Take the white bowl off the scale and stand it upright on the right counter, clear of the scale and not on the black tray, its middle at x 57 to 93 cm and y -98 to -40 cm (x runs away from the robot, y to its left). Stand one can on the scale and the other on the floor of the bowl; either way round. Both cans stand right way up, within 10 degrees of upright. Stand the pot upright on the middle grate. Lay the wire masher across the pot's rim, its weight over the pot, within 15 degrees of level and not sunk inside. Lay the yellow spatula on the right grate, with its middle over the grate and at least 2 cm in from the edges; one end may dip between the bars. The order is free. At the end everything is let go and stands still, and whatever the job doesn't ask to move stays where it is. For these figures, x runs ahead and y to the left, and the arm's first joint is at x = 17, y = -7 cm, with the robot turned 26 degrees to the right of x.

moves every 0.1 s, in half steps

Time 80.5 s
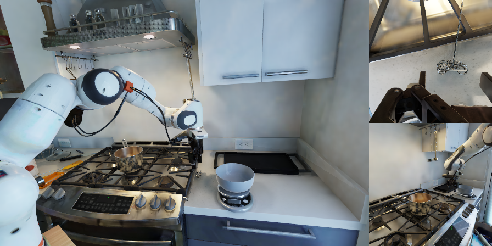C515 R505619472500600498545502589074e424505398

R513554511
R514544512
R513542511
R513540511
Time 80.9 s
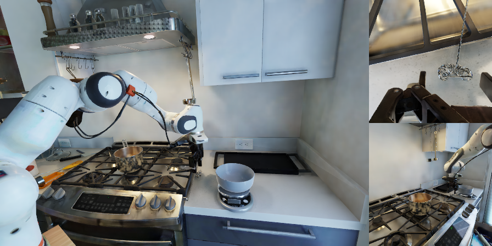C515 R505624472500600498544502590074e425508399

R513534511
R512532512
R512532512
R513530513
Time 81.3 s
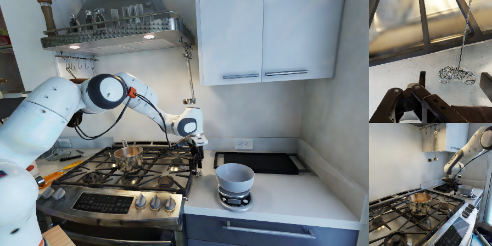C515 R505627472500600498544502590074e425509400

R513528513
R513528513
R513526513
R513522515
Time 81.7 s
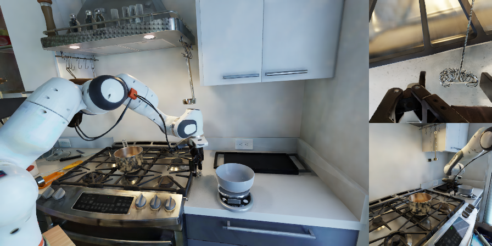C515 R505628472500600498544502590074e426510400

R513518515
R513518515504500500460
R513516515504500500460
R513516515504500500460
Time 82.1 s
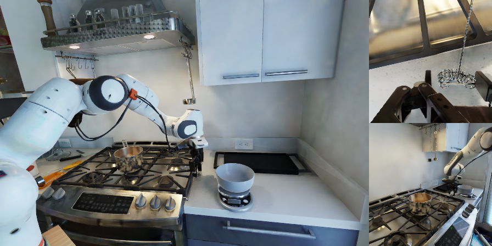C515 R505629472500600498545501589056e426510401

R512516512504498500460
R511512510503498499460
R508508506500498500460
R505506503500500500460
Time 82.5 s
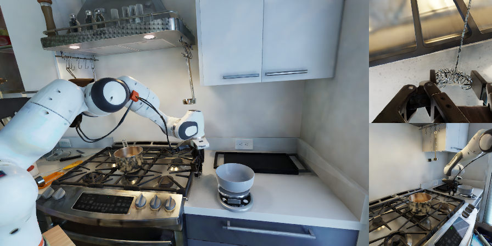C515 R506630474500600500544500590050e427512401

R502506501
R499506497
R497504496
R496504496
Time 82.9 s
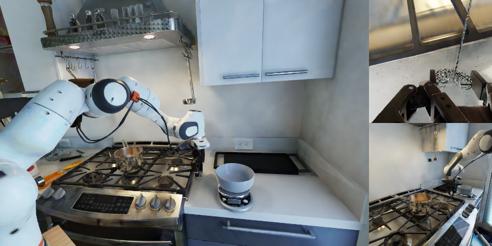C515 R507630474500600501544499590050e427513401

R496504496
R493462496
R490420497
R468386502
R446358505
R420348505
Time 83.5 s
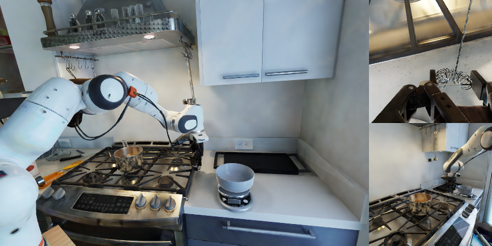C515 R505620478500600502543498590050e425508400

R401352502
R384372496494502499490
R375388492494502499490
R377416488494502499490
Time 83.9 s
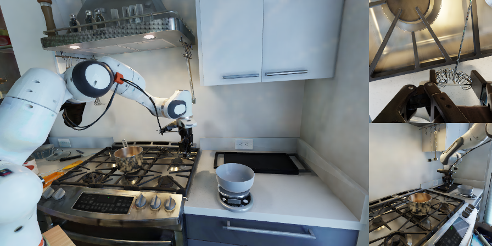C515 R490604484500600502542498591050e416498397

R383438485494502499490
R395454482494502499490
R400466482
R402470485
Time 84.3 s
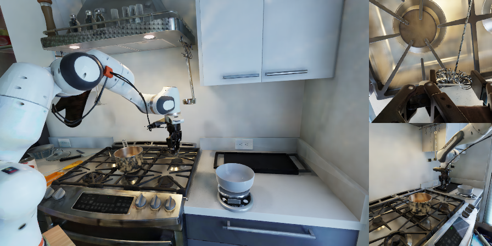C515 R477600486499600501541499591050e410493395

R406472487497502496490
R403472492
R402472496500500496490
R404472495
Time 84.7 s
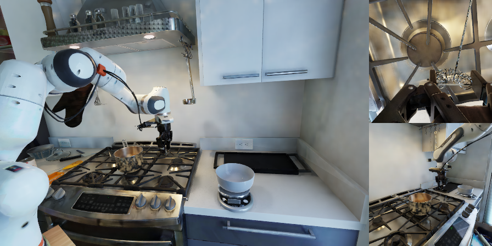C515 R461600489498600500540501591050e405490394

R403472497500500496490
R405472498
R410472498502500496490
R409472500
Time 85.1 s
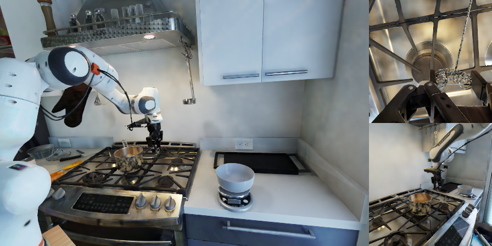C515 R447599493498600499539501592050e400488393

R409472500502500496490
R417472497
R424480496
R429488494501500494490
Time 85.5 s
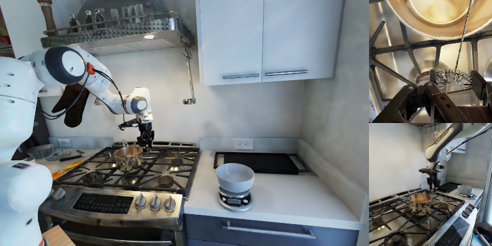C515 R435599496498600499538501593050e397487393

R450500489
R465508485
R484508483
R495506484
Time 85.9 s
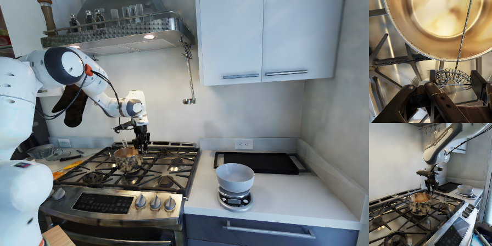C515 R429603496498600499537501593050e395487393

R500504487
R499502488
R498502490
R499504488
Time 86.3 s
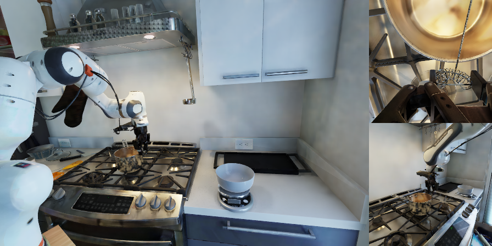C515 R429603496498600500537501593050e395487393

R499504488
R499504488
R497504487
R497504487
R497504487500504496522
R497506487500504496522
R497504487500504496522
